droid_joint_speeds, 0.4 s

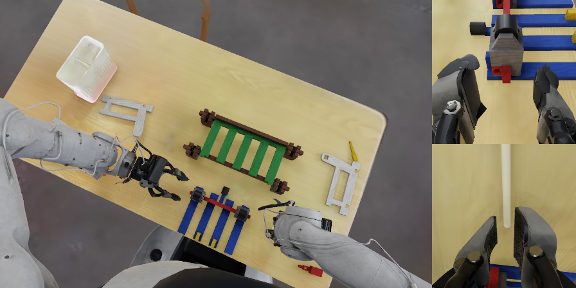R joints -24 -46 -12 -115 135 20 -71, 245 -130 14, 0 0 -100, -98 -21 0, 15. L joints 14 -41 56 -81 53 -8 62, 240 164 58, 2 -97 -25, -100 -2 0, 46. Camera 204 42 920, 22 9 -97, 39 -92 0

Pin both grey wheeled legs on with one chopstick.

[0.00, -0.01, 0.00, 0.01, 0.00, 0.00, 0.00, 1.00, 0.00, 0.00, 0.00, 0.00, 0.00, 0.00, 0.00, 0.61]
